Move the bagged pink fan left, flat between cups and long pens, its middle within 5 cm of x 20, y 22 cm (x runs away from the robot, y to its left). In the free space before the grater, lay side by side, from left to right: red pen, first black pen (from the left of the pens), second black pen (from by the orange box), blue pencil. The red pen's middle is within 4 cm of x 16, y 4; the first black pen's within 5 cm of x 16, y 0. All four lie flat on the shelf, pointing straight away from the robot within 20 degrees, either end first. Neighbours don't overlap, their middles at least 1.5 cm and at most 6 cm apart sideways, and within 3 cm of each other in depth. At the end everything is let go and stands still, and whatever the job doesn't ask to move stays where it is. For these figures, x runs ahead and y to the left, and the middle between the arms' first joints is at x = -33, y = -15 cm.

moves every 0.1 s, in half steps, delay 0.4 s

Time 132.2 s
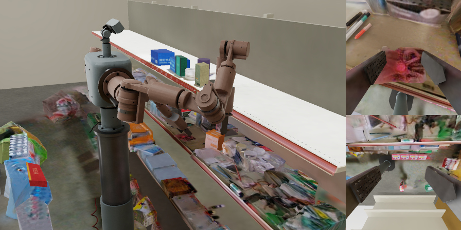C519 R544631584498600499537500407081e534595535 L519699735554574540560499420067e464628769

L503502503503536497500
L502506505501520496500e500470528
L500510504e508474501
L502510501
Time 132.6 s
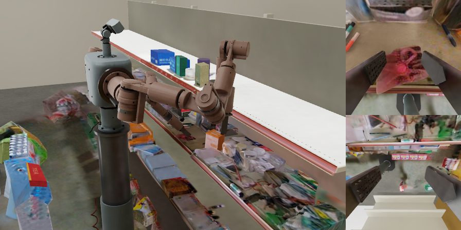C519 R544631584498600499537500407081e534595535 L519699734565572526537500407067e463623779

L500512500
L500514500
L500514500e506490490
L494510500499484502500e515490463
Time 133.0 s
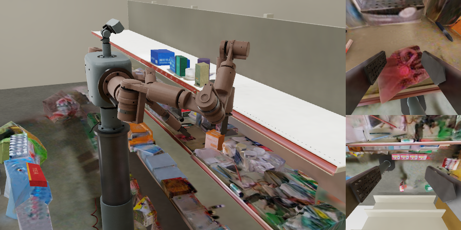C519 R544631584498600499537500407081e534595535 L520701735569570518525500403067e462619785

L487504499500470504500
L483504495500464506500
L481504494498462506500
L481506494498462506500
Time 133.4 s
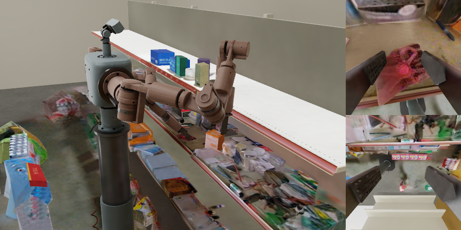C519 R544631584498600499537500407081e534595535 L521702735570569519528499404067e463619783

L480506492496462505500
L480504492496462505500
L480504492496462505500
L480506492496462505500
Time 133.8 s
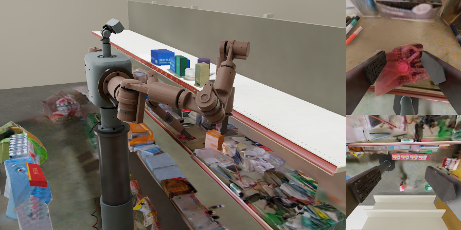C519 R544631584498600499537500407081e534595535 L518702735560571536552499414066e466621771

L479506494496462505500
L485498494496478505500
L492488493497494503500
L497484497e500502500
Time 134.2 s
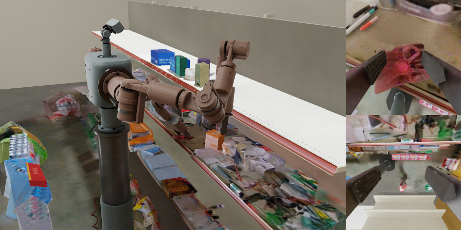C519 R544631584498600499537500407081e534595535 L516702735547573550573500432066e466624761

L500482500e500504500
L500476500500498500487
L500472500500500500487
L502482501500500500494
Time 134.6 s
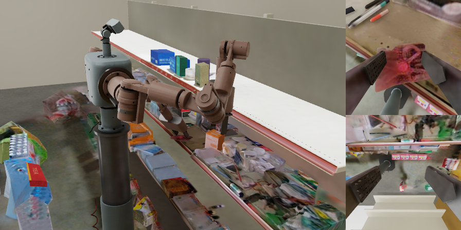C519 R544631584498600499537500407081e534595535 L513701734538576554582500442066e466624756

L501482498500500500484
L500476500500500500485
L500482500500500500493
L500494500
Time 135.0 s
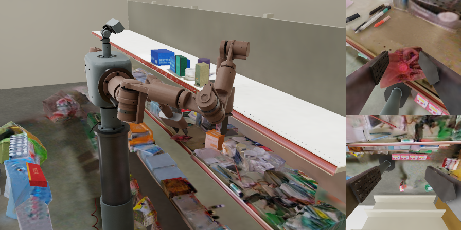C519 R544631584498600499537500407081e534595535 L513697734537576554582500442055e467623756

hold
hold
hold
L508500512501502498500e500498511
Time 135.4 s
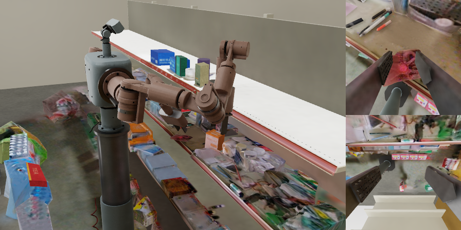C519 R544631584498600499537500407081e534595535 L513694734537576554582500443041e467621757

L523502544504508495500e500494543
L538504587506516491500e495488587
L543506619508522490500e488482620
L532504636507524492500e477474637
L513504633506524496500e464470638
L495504619505522498500e458472625
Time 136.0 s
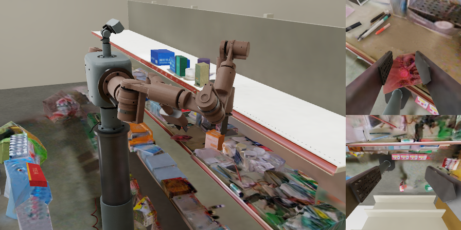C519 R544631584498600499537500407081e534595535 L515694739541574553579500439041e467620763

L485504591504516500500e459476598
L486504557502510501500e472484560
L495502524e488492525
L499500508
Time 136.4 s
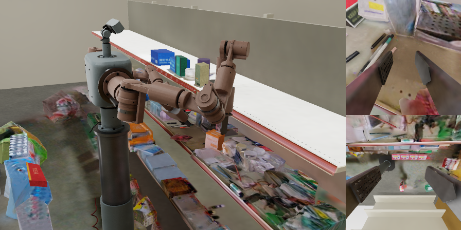C519 R544631584498600499537500407081e534595535 L520695763554570547567499425041e462616787

hold
hold
hold
L501506498500512500495
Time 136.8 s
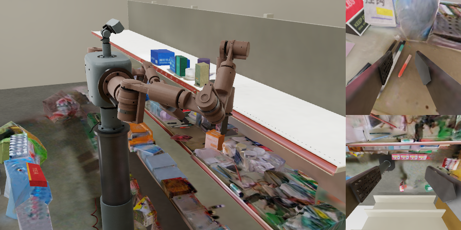C519 R544631584498600499537500407081e534595535 L518696773556570544562500421041e457613800

L504510495500526500495
L503512497500530500494
L503512499500530500495
L503514499500530500493
L503512499500530500494
L500514500500518500500
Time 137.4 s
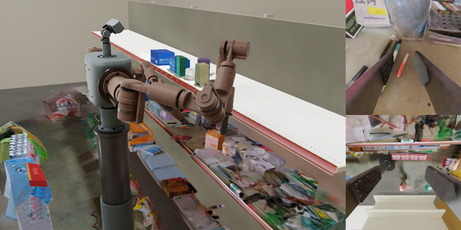C519 R544631584498600499537500407081e534595535 L519697772561570537551500414036e454612804

L499516504
L500516500
L500514500
L500512500
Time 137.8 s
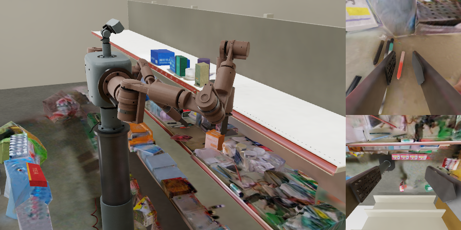C519 R544631584498600499537500407081e534595535 L520700771568570523532500405029e449611811

L498508499500500500471
L498502499500500500471
L500500500500500500493
L500500500500500500495
